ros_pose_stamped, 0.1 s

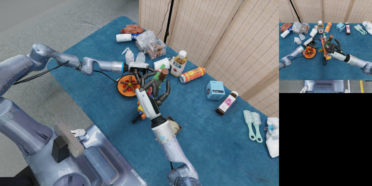R 436 -56 391, 97 25 1, -24 96 15, 44, tips -9 93 122, -22 129 145, -24 79 88, -41 80 80, -57 82 66. L 505 51 162, -21 -98 -5, 98 -21 0, 66, tips 3 89 133, 19 142 151, 19 78 80, 37 82 73, 54 83 64. Camera 181 -221 850, 32 34 -89, 73 -68 0
right_pose: {position: {x: 0.4360, y: -0.0557, z: 0.3915}, orientation: {x: -0.034, y: 0.703, z: 0.141, w: 0.697}}
right_gripper: {position: 0.0437}
right_thumb: {thumb_x: -0.0091, thumb_y: 0.0927, thumb_z: 0.1217}
right_index: {index_x: -0.0219, index_y: 0.1293, index_z: 0.1446}
right_middle: {middle_x: -0.0236, middle_y: 0.0787, middle_z: 0.0881}
right_ring: {ring_x: -0.0413, ring_y: 0.0804, ring_z: 0.0796}
right_little: {little_x: -0.0567, little_y: 0.0825, little_z: 0.0656}
left_pose: {position: {x: 0.5046, y: 0.0508, z: 0.1618}, orientation: {x: 0.561, y: 0.457, z: -0.537, w: 0.433}}
left_gripper: {position: 0.0663}
left_thumb: {thumb_x: 0.0031, thumb_y: 0.0886, thumb_z: 0.1327}
left_index: {index_x: 0.0189, index_y: 0.1422, index_z: 0.1512}
left_middle: {middle_x: 0.0189, middle_y: 0.0778, middle_z: 0.0802}
left_ring: {ring_x: 0.0368, ring_y: 0.0815, ring_z: 0.0734}
left_little: {little_x: 0.0542, little_y: 0.0826, little_z: 0.0644}

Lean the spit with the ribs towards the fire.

right_pose: {position: {x: 0.4436, y: -0.0543, z: 0.3903}, orientation: {x: -0.035, y: 0.702, z: 0.140, w: 0.697}}
right_gripper: {position: 0.0511}
right_thumb: {thumb_x: -0.0090, thumb_y: 0.0930, thumb_z: 0.1212}
right_index: {index_x: -0.0219, index_y: 0.1286, index_z: 0.1445}
right_ring: {ring_x: -0.0412, ring_y: 0.0804, ring_z: 0.0794}
left_gripper: {position: 0.0732}
left_thumb: {thumb_x: 0.0030, thumb_y: 0.0890, thumb_z: 0.1322}
left_index: {index_x: 0.0189, index_y: 0.1415, index_z: 0.1512}
